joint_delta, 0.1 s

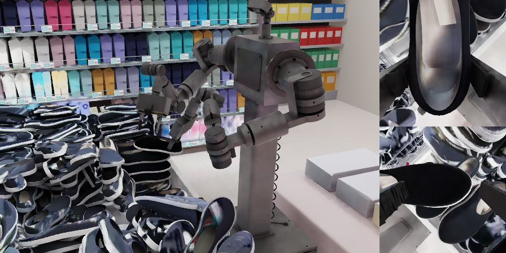R joints 149 -94 -105 -78 13 112 -8, 524 -59 408, 34 33 -88, 69 -72 0, 90. L joints 17 78 -2 -104 -51 87 -62, 433 52 356, 33 -32 -89, -70 -71 -1, 55. Camera 943 1675 1068, -32 -88 -34, -94 34 0

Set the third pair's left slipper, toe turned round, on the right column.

R499516508498552508430499 L497482490522470447614460
